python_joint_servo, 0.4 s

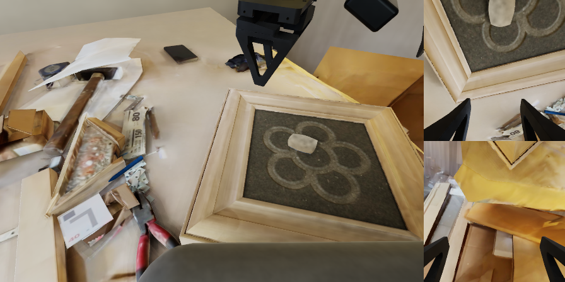R joints -121 61 -108 -67 27 -44 -87, 409 -355 139, 0 0 -100, 82 57 0, 90. L joints -133 38 -86 -108 44 25 -80, 344 -21 157, 0 0 -100, -87 50 0, 50. Torso joints 487. Base. Camera 65 60 302, 69 0 -72, -1 -100 0
right.servo_j([-2.118, 1.070, -1.885, -1.170, 0.463, -0.767, -1.526])
right.gripper.move(0.090)
left.servo_j([-2.322, 0.672, -1.504, -1.888, 0.773, 0.442, -1.399])
left.gripper.move(0.050)
torso.move(0.487)
base.move(0.000, 0.000, 0.000)

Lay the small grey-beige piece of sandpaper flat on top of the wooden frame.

finish()
